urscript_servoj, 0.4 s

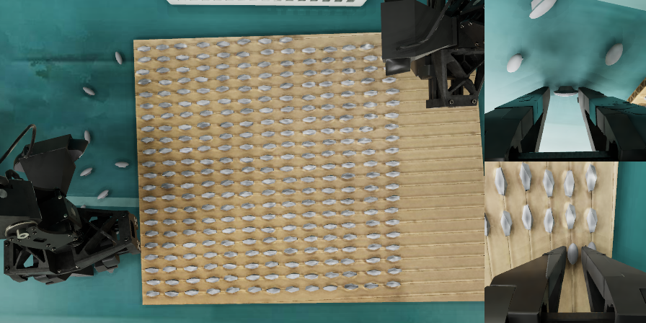R joints -34 2 46 10 27 -47, 172 -189 21, 9 27 -96, 99 4 10, 6. L joints -7 -1 56 -40 34 -78, -106 220 13, -37 -10 -92, 25 -97 1, 17. Camera -5 10 686, 5 3 -100, 1 -100 -3
servoj([-0.5981, 0.0265, 0.7959, 0.1812, 0.4714, -0.8144]) # right
rq_move(228) # right
servoj([-0.1136, -0.0227, 0.9692, -0.6999, 0.5899, -1.3527]) # left
rq_move(176) # left

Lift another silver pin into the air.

servoj([-0.6008, 0.0359, 0.7989, 0.1852, 0.4693, -0.8186]) # right
rq_move(169) # right
servoj([-0.1147, -0.0025, 0.9710, -0.6934, 0.5836, -1.3567]) # left
rq_move(194) # left
